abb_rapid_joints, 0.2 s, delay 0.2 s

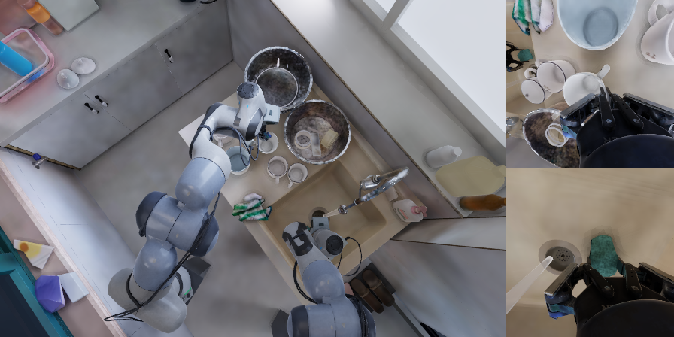R joints 32 45 -1 -125 60 171 -103, 452 -83 22, 2 15 -99, -97 25 2, 55. L joints 0 38 4 -89 -16 122 33, 682 305 248, -7 -19 -98, 34 92 -20, 7. Camera 357 139 1562, 14 9 -99, 51 -86 -1
T_ROB_R: MoveAbsJ [32.1,44.9,-1.2,-124.6,59.6,171.0,-103.1], vmax, fine, tool0;
T_ROB_R: g_MoveTo 55.3;
T_ROB_L: MoveAbsJ [0.4,38.4,3.8,-88.8,-15.8,122.0,32.7], vmax, fine, tool0;
T_ROB_L: g_MoveTo 7.4;

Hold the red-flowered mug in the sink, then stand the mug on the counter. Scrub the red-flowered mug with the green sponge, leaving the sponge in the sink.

T_ROB_R: MoveAbsJ [32.3,46.7,-1.4,-123.2,59.2,172.2,-103.2], vmax, fine, tool0;
T_ROB_R: g_MoveTo 15.5;
T_ROB_L: MoveAbsJ [-0.1,39.6,3.9,-89.8,-15.4,124.5,32.5], vmax, fine, tool0;
T_ROB_L: g_MoveTo 0.1;
